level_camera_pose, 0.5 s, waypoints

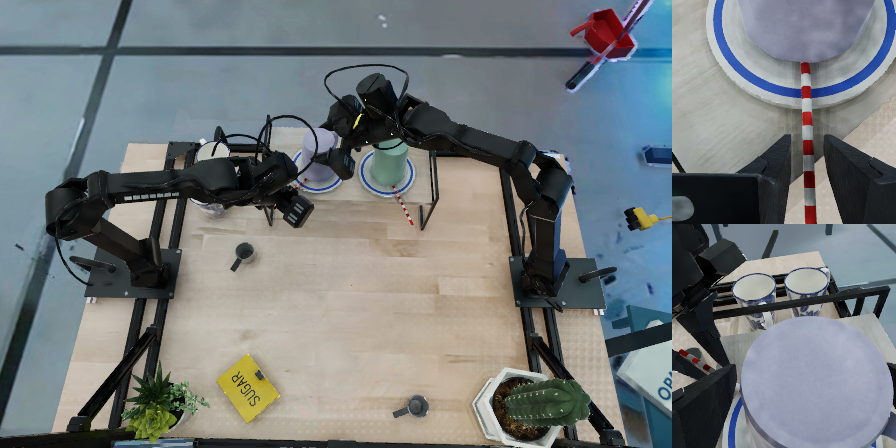R -34 779 532, -85 52 11, 16 6 99, 79. L -104 855 453, 38 82 43, 75 0 -66, 17. Camera 1026, 0 92 40, 100 0 0
R491695383415552511516506599079 L474714363538582543575500434017

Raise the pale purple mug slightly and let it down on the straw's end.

R513687370416554510515505599080 L461698344563572529546495411071
